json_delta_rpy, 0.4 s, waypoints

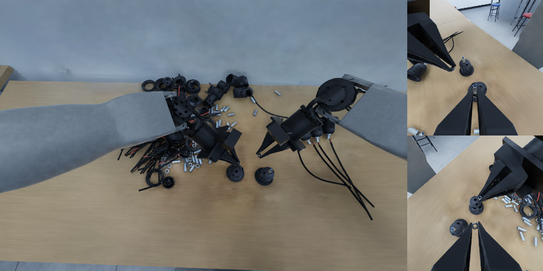R 424 -19 98, -41 57 -71, 81 58 0, 11. L 399 51 84, -39 -76 -53, -89 46 -1, 7. Base. Head 0 62. Camera 247 122 573, 42 4 -91, 8 -100 -1

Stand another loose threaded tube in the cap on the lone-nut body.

{"right": {"position": {"x": -0.1, "y": 0.0, "z": 0.1}, "rotation": {"roll": 0.1, "pitch": 0.0, "yaw": 0.0}, "grip": 0.00}, "left": {"position": {"x": -1.8, "y": -1.2, "z": -3.0}, "rotation": {"roll": 0.1, "pitch": 0.1, "yaw": 0.0}, "grip": 0.00}, "head": {"pan": 0.0, "tilt": 0.1}}
